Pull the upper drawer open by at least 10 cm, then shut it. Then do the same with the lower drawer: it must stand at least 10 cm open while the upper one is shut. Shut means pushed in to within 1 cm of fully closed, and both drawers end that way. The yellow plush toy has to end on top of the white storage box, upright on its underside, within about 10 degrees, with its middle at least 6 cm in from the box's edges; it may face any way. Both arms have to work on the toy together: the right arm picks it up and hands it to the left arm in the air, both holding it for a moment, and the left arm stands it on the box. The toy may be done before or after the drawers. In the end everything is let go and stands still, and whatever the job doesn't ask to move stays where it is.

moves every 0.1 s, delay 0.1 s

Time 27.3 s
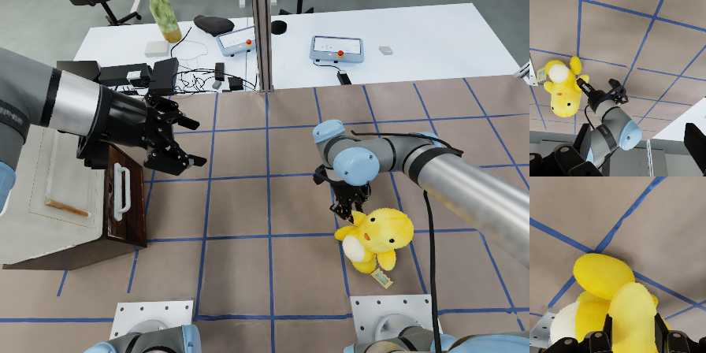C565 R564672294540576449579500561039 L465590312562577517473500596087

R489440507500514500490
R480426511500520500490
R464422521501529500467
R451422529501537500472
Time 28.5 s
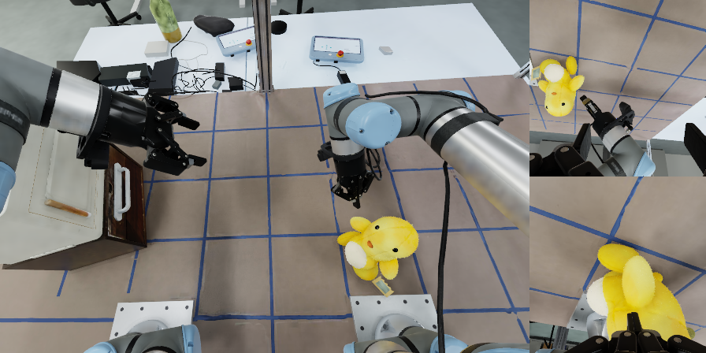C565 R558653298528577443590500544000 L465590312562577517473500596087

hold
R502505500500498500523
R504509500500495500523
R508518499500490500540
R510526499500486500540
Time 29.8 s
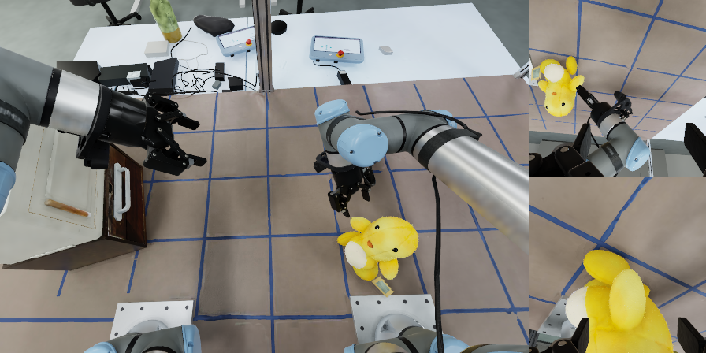C565 R561661297537577448582500558087 L465590312562577517473500596087

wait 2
R502504497
R503508495
R507518488500501499500
R511526482
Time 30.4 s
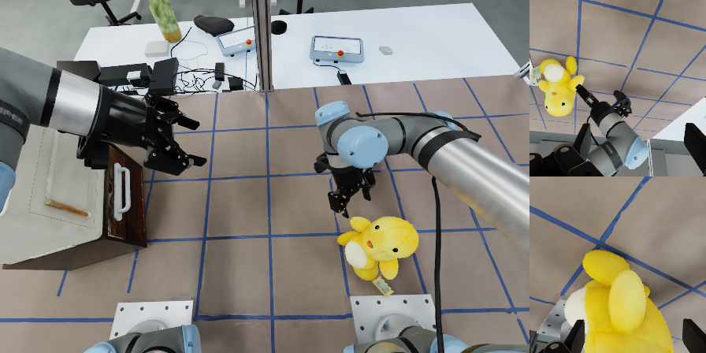C565 R562663296537577448582500558088 L465590312562577517473500596087

R513530479500502499500
R514532478
R512527481500502500460
R510522485500501500460
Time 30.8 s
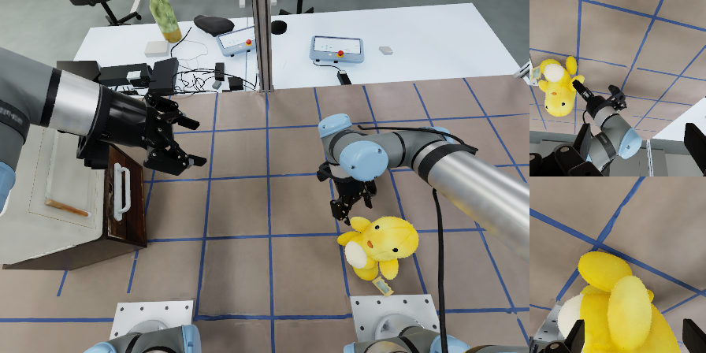C565 R565670292537576447582500557088 L465590312562577517473500596087

R507514490500501500460
R504508494
R502504497500500500460
R501501499500500500460
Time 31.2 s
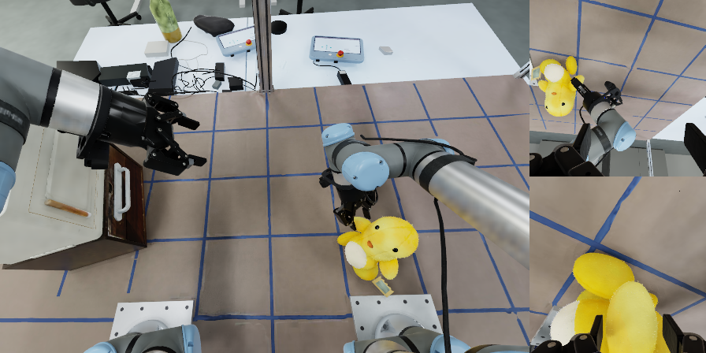C565 R566674289537576447583500556048 L465590312562577517473500596087

R500500499500500500460
R500500500500500500460
R500500500500500500461
R500500500500500500461
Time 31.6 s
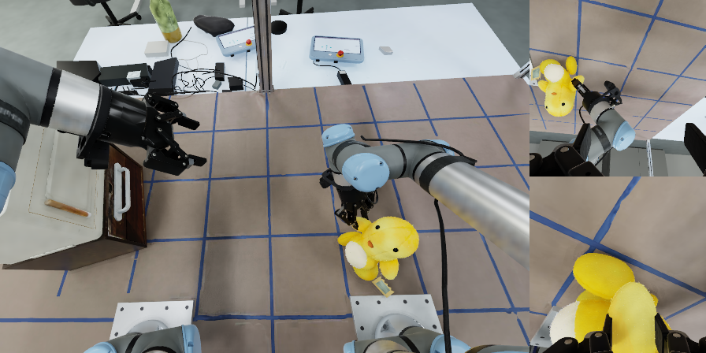C565 R567674289537576447583500556039 L465590312562577517473500596087

R500495500500501500461
R500490500
R499475500500504500490
R498461502500506500490
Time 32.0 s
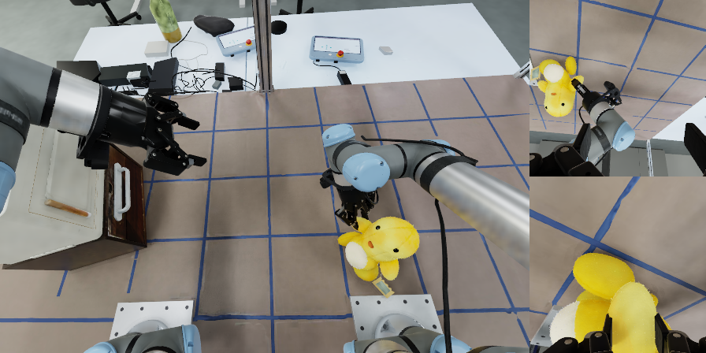C565 R567673289536576446583500556039 L465590312562577517473500596087

R491444506500511500490
R485431510500515500490
R470427519500524500490
R459426527500531500490
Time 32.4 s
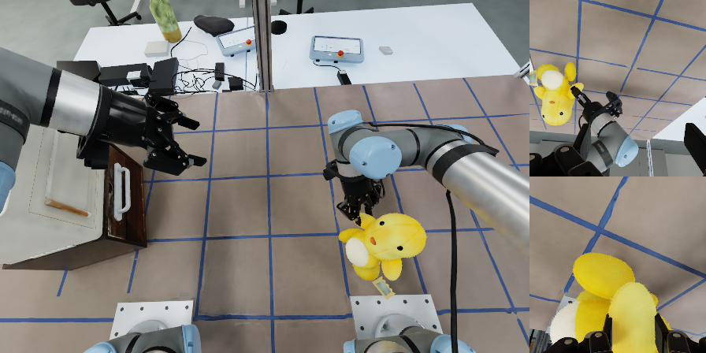C565 R564659290531576443588500547039 L465590312562577517473500596087

R446430535500536500490
R438435540500539500490
R432439544500540500490
R429441546500540500490
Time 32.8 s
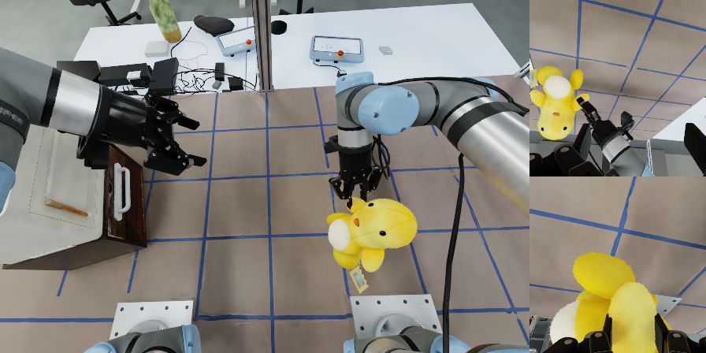C565 R551643299512576437598500519039 L465590312562577517473500596087

R428442548500541500490
R427443548500541500490
R427443549499541500490
R426443549499541500490
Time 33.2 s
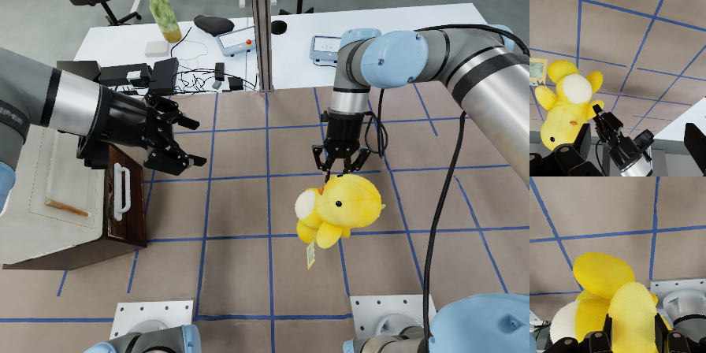C565 R534629310490577437599500485039 L465590312562577517473500596087

R427444549499540500490
R428445548499540500490
R433449545499537500490
R439452541500534500490
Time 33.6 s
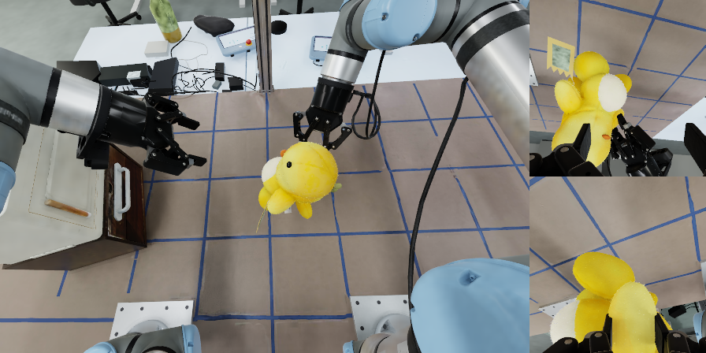C565 R517616322470577443588499453039 L465590312562577517473500596087

R448459535500529500490
R456466530500524501490
R467474523500518501490
R475481517500513501490
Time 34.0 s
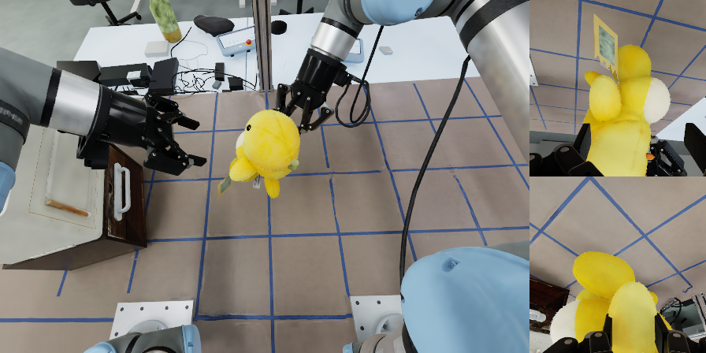C565 R505606330457576452575500433039 L465590312562577517473500596087

R484488511500508500490
R490493507500505500490
R494496504
R497498502
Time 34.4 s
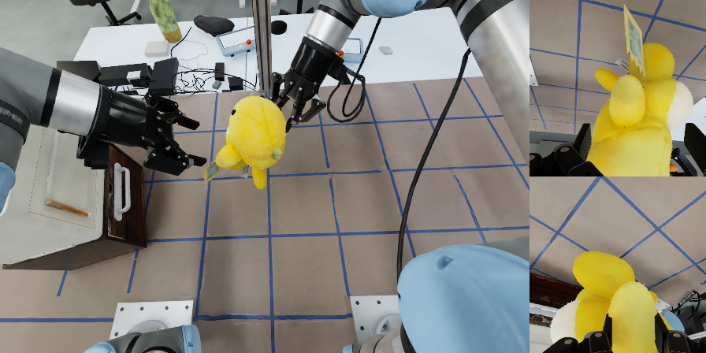C565 R501604332454576455570500428039 L465590312562577517473500596087

R498499501
hold
hold
hold
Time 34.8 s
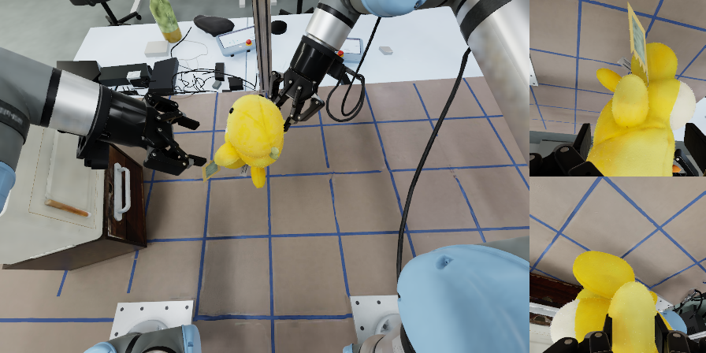C565 R501603333454576455569500428039 L465590312562577517473500596087

hold
L503505501
L506510502
L514521504
L521532505501500499500
L525538506
L527541507
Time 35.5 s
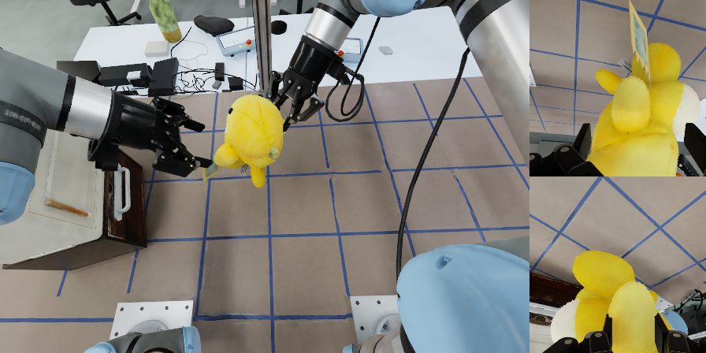C565 R501603333454576455569500428039 L468595313562577518472500596087

L523535506501500499460
L519528505500501499460
L513519503500501499460
L508512501
